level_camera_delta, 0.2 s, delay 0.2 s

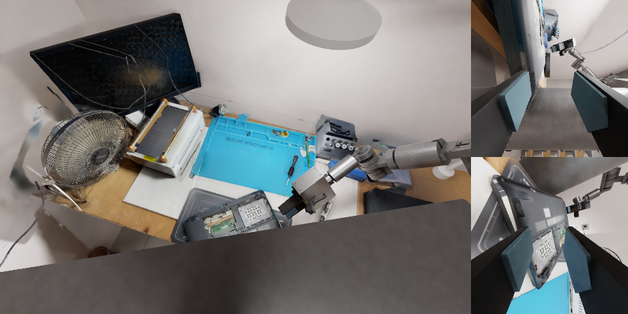R 155 685 200, -76 45 -47, -54 -84 5, 32. L -142 718 36, 92 0 39, 0 -100 0, 44. Base. Head -9 60. Camera 769, 0 87 50, 100 0 0

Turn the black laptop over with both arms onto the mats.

R500501494499500501507 L502524501500500500505 B500500500 E500499
